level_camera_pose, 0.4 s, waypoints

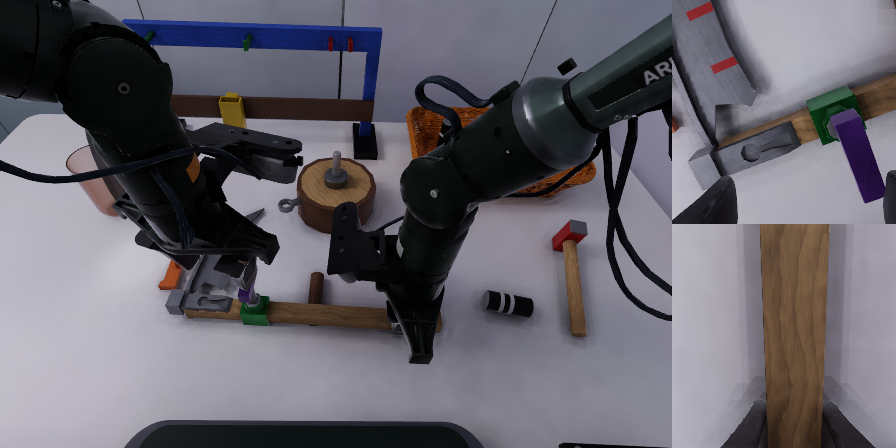R 95 419 210, 0 100 -2, 5 3 100, 20. L -115 327 222, 8 99 6, 93 -6 -36, 65. Camera 439, 2 76 65, 100 -3 0
R524605303500600498505503600020 L471582305508599506593494464065

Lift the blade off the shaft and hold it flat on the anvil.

R523605302499600497505503600000 L463583306521598505565491424066
